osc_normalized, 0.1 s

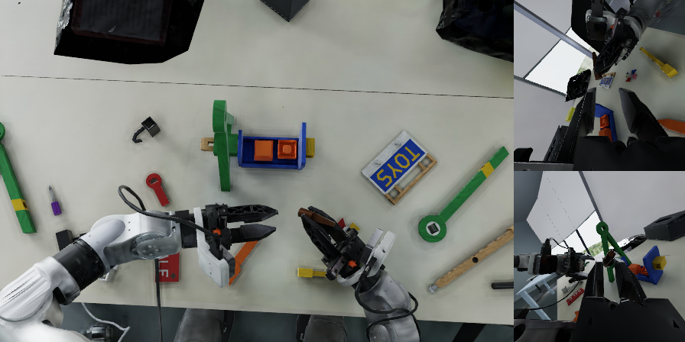R 255 -49 129, 64 73 24, 74 -51 -43, 13. L 240 9 121, 23 -96 -16, -57 0 -82, 31. Camera 145 19 834, 24 2 -97, 10 -100 0

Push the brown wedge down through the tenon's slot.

[0.000, 0.000, 0.000, 0.000, 0.000, 0.000, 1.00, -0.003, -0.001, -0.001, -0.055, 0.017, 0.023, 0.26]
